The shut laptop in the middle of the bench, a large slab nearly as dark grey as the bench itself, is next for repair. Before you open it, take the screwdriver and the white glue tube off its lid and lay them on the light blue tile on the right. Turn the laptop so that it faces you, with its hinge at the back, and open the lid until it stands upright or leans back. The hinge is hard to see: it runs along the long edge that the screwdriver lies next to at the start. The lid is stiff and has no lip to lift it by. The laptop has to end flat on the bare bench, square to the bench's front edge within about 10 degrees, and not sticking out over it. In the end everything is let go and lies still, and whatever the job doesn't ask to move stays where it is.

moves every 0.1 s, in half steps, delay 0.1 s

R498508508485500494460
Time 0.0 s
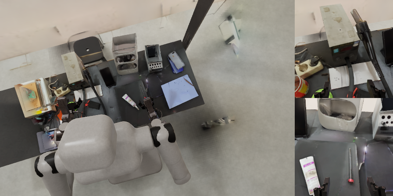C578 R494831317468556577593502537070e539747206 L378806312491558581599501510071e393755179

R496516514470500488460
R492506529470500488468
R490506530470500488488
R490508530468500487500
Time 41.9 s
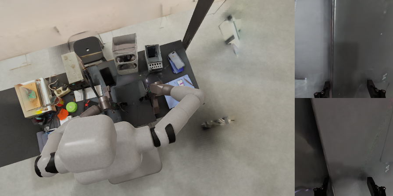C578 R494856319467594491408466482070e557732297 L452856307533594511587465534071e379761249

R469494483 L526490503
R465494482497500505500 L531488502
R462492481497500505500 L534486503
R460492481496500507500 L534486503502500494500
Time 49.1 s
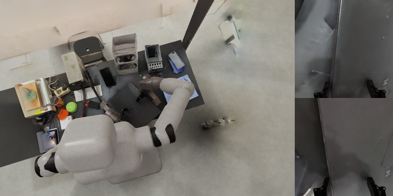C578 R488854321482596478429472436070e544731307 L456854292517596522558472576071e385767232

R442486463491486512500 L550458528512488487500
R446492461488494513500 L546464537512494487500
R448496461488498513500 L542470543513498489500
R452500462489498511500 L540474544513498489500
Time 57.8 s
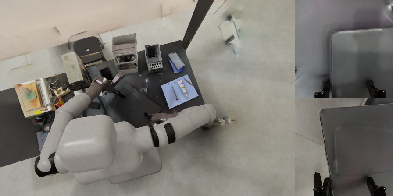C578 R501856285476595520433469568070e571733277 L449856330533594494576470443071e396742279

R472486528508500508500 L539498469492502492500
R472488528508498508500 L539498471492502492500
R472488528507498506500 L539498469494502492500
R472486528507498506500 L539498469494502492500
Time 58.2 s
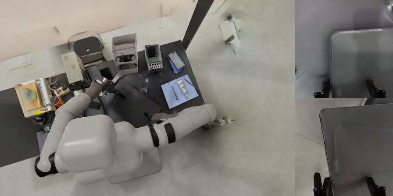C578 R501856285476595520434469568070e571733277 L449856330533594493576470443071e397742279

R472486528509498506500 L539498469492502490500
R472486528508498508500 L539498471492502490500
R472486528508498508500 L539498471492502490500
R472486528508500508500 L539498469494502492500
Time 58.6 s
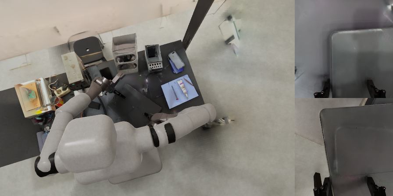C578 R501856285476595520433469568070e570733277 L449856330533594494576469443071e396742279

R464484534509500506500 L551496464494502492500
R458482540507500506500 L561496458492502490500
R456482540506498508500 L561494458491502489500
R456480540509498511500 L561494458491502487500
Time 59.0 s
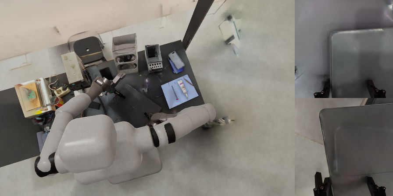C578 R501857285478596519433471568070e570734277 L449856330531595495577472442071e396742278

R454478541509498511500 L563492459491502487500
R452476541509498511500 L564488461491502487500
R449474542509498511500 L566486464492502485500
R449468542511498511500 L566480464490502485500
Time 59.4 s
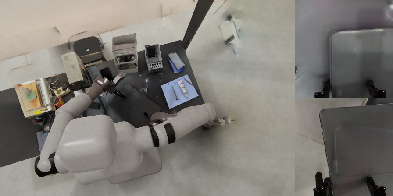C578 R501857285478596518433472569070e570733278 L449856329530595495577473442071e396742278

R451464543511500511500 L566476464490502485500
R451458545513498514500 L565468466492502483500
R454456548513498512500 L569462469492502483500
R453462550513498512500 L568466471492502483500
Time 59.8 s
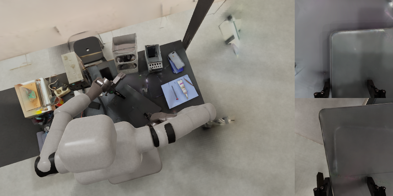C578 R501855284479596517433473569070e571733278 L449855328529596494578473443071e394742278

R452470547513498512500 L568474471492504483500
R454472548513498512500 L568480471492504483500
R452472547513498512500 L568482471492504483500
R452474547513498514500 L567482468492502483500
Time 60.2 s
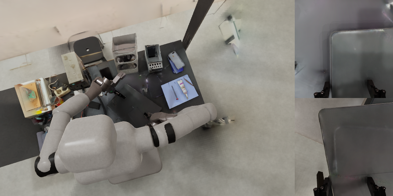C578 R501854284479596518433473569070e571732278 L449854329529595494578473443071e393742278

R452474547513498514500 L567482468492502483500
R454474548513498512500 L567482468492504483500
R456474548513498512500 L567482468492504483500
R454474548513498512500 L567482468492504483500
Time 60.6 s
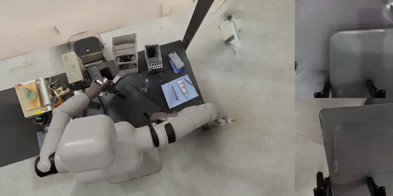C578 R501853284479596517433473569070e571732278 L449853329529595495577473443071e393742278

R452474547513498512500 L565484468492502485500
R454474548513498512500 L565484468492502485500
R452474547513498514500 L565482468492504485500
R453474545511498513500 L567482468492504483500
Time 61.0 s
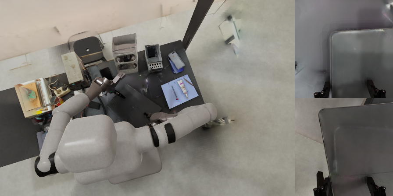C578 R501853284479596518433473569070e571732278 L449853329529595495578473443071e393742278

R452474547513498512500 L567482468492504483500
R453474550513498512500 L567482468492504483500
R452474547513498512500 L565484468492504485500
R452474547513498512500 L565484468492504485500
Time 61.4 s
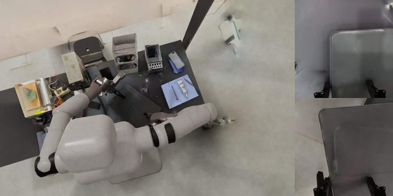C578 R501853284479596518433473569070e571732278 L449853329530595495577473443071e393742278

R452474547513498512500 L565482468492504485500
R450474547511498513500 L565482468492504483500
R450474547511498513500 L567482468492502483500
R452474547513498512500 L567482468492502483500
